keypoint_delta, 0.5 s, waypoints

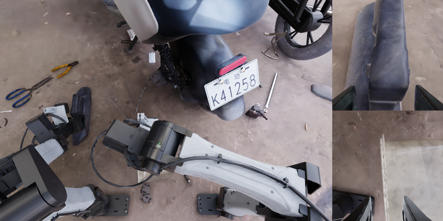R -61 497 137, -21 95 25, 98 19 9, 32. L -395 637 332, -6 56 83, 97 -15 17, 58. Camera 710, 1 86 51, 100 -1 0

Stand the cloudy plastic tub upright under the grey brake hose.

R504520493493496502483498505 L509467471478494502515483511
